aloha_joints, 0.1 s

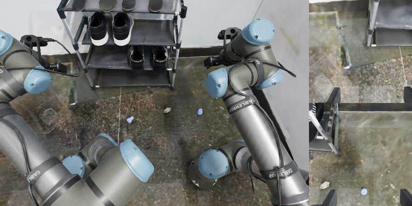R joints -72 -55 -111 -78 83 14, 381 -355 415, 47 1 -88, 3 -100 1, 88. L joints -45 -54 -111 -85 73 41, 372 375 418, 48 2 -88, 1 -100 -1, 88. Camera -183 -45 993, 55 -2 -84, -4 -100 0
[-0.779, -0.938, -1.929, -1.477, 1.268, 0.721, 1.00, -1.255, -0.965, -1.940, -1.358, 1.451, 0.250, 1.00]

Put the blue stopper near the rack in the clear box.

[-0.779, -0.938, -1.929, -1.477, 1.268, 0.721, 1.00, -1.268, -0.972, -1.920, -1.371, 1.457, 0.239, 1.00]
